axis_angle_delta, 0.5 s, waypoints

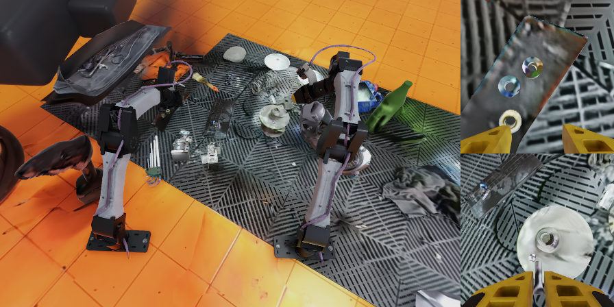R 513 -293 188, 30 63 -72, 69 -66 -30, 7. L 599 208 46, 58 -4 -81, 16 -97 16, 36. Camera -173 -49 848, 54 0 -84, 3 -100 2

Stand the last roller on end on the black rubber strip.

right position: -2.7 -7.8 2.2; rotation: 0.22 -0.10 -0.97 6.6; gripper: 0.0
left position: -3.2 -4.8 2.1; rotation: -0.15 0.83 0.53 0.5; gripper: 2.8
